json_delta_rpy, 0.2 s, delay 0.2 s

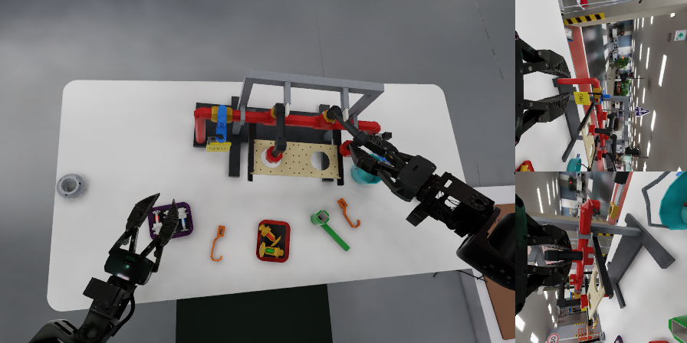R 524 -154 222, 70 59 -40, -64 77 0, 18. L 420 268 180, 90 -43 -11, -44 -90 -1, 30. Camera 306 191 850, 24 -17 -95, -7 -98 16

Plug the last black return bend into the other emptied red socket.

{"right": {"position": {"x": 0.3, "y": -0.2, "z": 0.5}, "grip": 0.00}}
